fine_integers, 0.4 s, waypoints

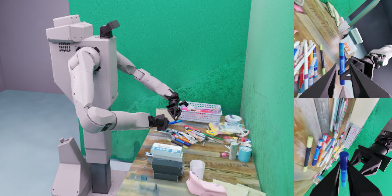R 509 -57 130, 55 74 -39, -16 55 82, 17. L 547 -47 166, 10 -92 -37, -55 -36 75, 33. Base. Head 0 60. Camera 586 -1674 898, -13 93 -34, 99 14 0
50917,-5741,12953,1817,22117,12565,1677,54731,-4694,16637,19153,-5140,4825,3300,0,0,0,0,10424

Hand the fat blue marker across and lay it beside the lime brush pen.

49476,-6652,11521,2546,23916,10767,1044,58052,1658,14618,21631,-6274,4901,3408,-1,0,0,0,10419
